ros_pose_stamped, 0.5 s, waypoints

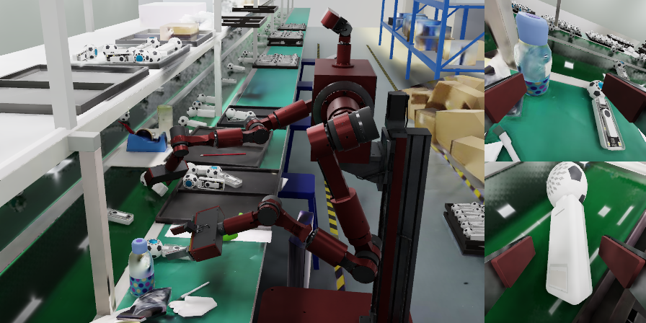R 702 -213 35, 49 -52 -70, -73 -69 0, 76. L 461 421 130, 93 0 -37, 11 -96 27, 92. Camera 73 1705 861, 14 -93 -34, -99 -15 0
right_pose: {position: {x: 0.7024, y: -0.2128, z: 0.0353}, orientation: {x: 0.847, y: -0.365, z: 0.354, w: 0.153}}
right_gripper: {position: 0.0761}
left_pose: {position: {x: 0.4608, y: 0.4211, z: 0.1301}, orientation: {x: 0.817, y: 0.123, z: 0.557, w: 0.081}}
left_gripper: {position: 0.0918}

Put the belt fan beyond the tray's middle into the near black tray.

right_pose: {position: {x: 0.7027, y: -0.2148, z: 0.0193}, orientation: {x: 0.849, y: -0.366, z: 0.351, w: 0.150}}
right_gripper: {position: 0.0679}
left_pose: {position: {x: 0.4631, y: 0.4194, z: 0.1321}, orientation: {x: 0.816, y: 0.123, z: 0.558, w: 0.082}}
